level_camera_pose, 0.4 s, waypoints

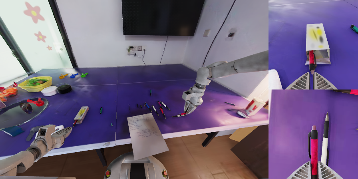R 420 545 509, -4 100 -1, -24 0 97, 9. L -446 582 384, -3 53 85, 100 6 0, 5. Base. Camera 610, 0 55 84, 100 -1 0
R605636377496600499476500597009 L388645346497553585600506500005 B500500500

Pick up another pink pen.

R605636377496600499476500597000 L388645346496553585571561466000
